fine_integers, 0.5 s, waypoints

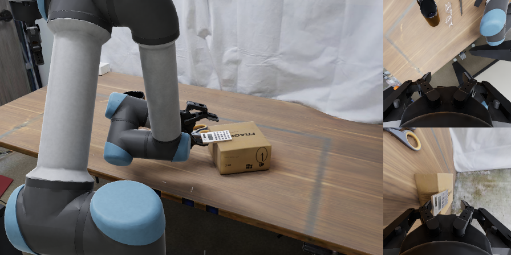R 481 -213 113, 48 -81 -34, 18 -29 94, 76. L 333 250 319, 1 0 -100, -65 -76 -1, 85. Camera -365 -526 620, 80 35 -48, 40 -91 0
48073,-21256,11273,18663,5152,3539,7619,33299,24985,31905,-29440,10931,-209,8491

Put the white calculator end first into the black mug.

47982,-21297,11933,18658,5145,3628,444,33297,24986,31902,-29440,10931,-207,8491
